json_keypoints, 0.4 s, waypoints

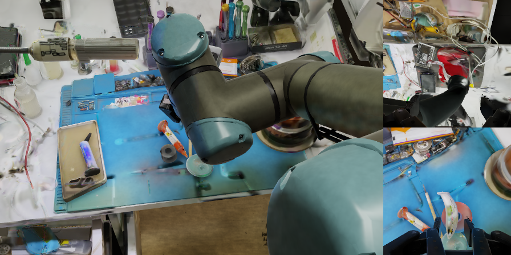R 553 -67 73, 23 -12 -97, -47 -88 0, 37. L 371 522 416, 48 -1 -88, 1 100 -1, 87. Camera -7 -3 845, 59 -5 -80, -13 -99 -4
{"right": {"points": [525.8, -52.1, 189.4, 566.3, -41.7, 73.4, 539.9, -92.0, 73.6]}, "left": {"points": [313.6, 523.3, 521.0, 371.1, 575.9, 415.2, 370.5, 468.8, 415.8]}}

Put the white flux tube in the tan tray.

{"right": {"points": [531.1, -55.5, 164.0, 571.4, -45.1, 47.8, 544.7, -95.7, 48.1]}}
